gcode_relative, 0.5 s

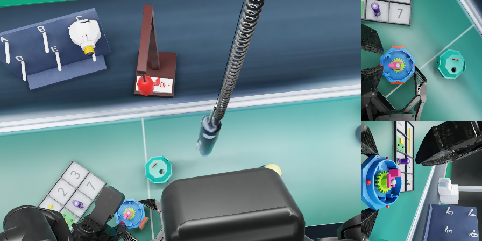R 166 187 47, 62 74 -26, 77 -64 1, 79. L 141 213 131, 25 -19 -95, -62 -79 0, 23. Camera 69 50 1217, 29 -3 -96, -11 -99 0

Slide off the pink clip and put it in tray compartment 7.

T1 G91 G1 X0.0 Y0.0 Z0.0 A0.0 B0.0 C0.0 S66.5
T2 G91 G1 X-2.8 Y-7.2 Z3.5 A0.0 B0.0 C0.0 S22.0
